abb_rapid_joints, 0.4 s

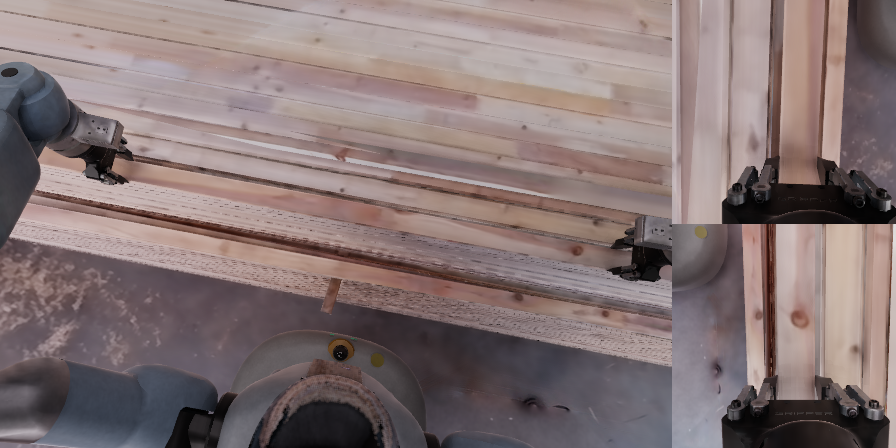R joints -65 -53 15 98 51 7 -61, 388 -458 771, 7 0 -100, 100 0 7, 39. L joints 66 58 -12 -98 -56 -11 60, 385 462 771, 7 -1 -100, -100 -1 -7, 39. Camera 140 8 1628, 25 5 -97, 19 -98 0
T_ROB_R: MoveAbsJ [-65.0,-52.6,15.2,98.3,50.9,6.9,-61.4], vmax, fine, tool0;
T_ROB_R: g_MoveTo 39.4;
T_ROB_L: MoveAbsJ [65.8,57.9,-11.8,-97.7,-55.7,-10.5,59.7], vmax, fine, tool0;
T_ROB_L: g_MoveTo 39.4;

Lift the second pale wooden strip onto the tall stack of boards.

T_ROB_R: MoveAbsJ [-64.8,-52.4,15.2,98.7,50.5,6.6,-60.5], vmax, fine, tool0;
T_ROB_R: g_MoveTo 0.0;
T_ROB_L: MoveAbsJ [65.8,57.8,-11.8,-97.9,-55.4,-10.3,58.7], vmax, fine, tool0;
T_ROB_L: g_MoveTo 0.0;
